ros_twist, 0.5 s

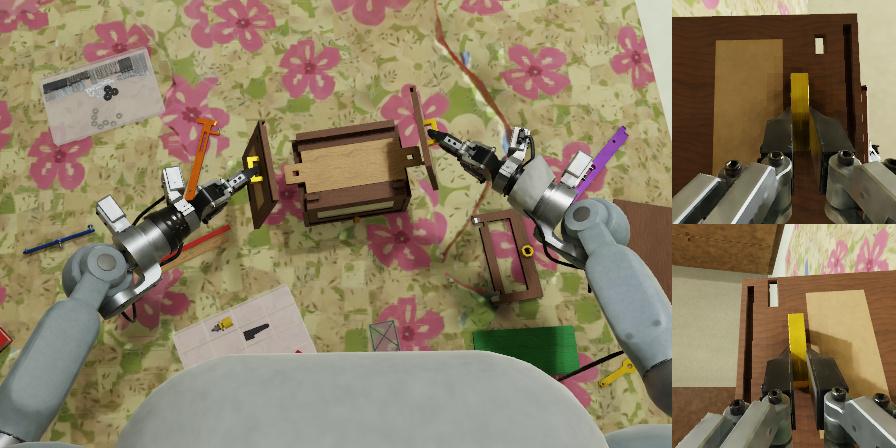R 504 -164 226, 61 78 -17, 3 -24 -97, 10. L 448 136 216, 63 -71 -30, 8 -33 94, 10. Camera 97 6 1200, 26 0 -97, -2 -100 0

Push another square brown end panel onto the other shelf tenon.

right_twist: {linear: {x: 0.000, y: 0.000, z: 0.000}, angular: {x: 0.00, y: 0.00, z: 0.00}}
right_gripper: {position: 0.000}
left_twist: {linear: {x: 0.026, y: -0.048, z: -0.001}, angular: {x: -0.15, y: -0.06, z: -0.05}}
left_gripper: {position: 0.000}
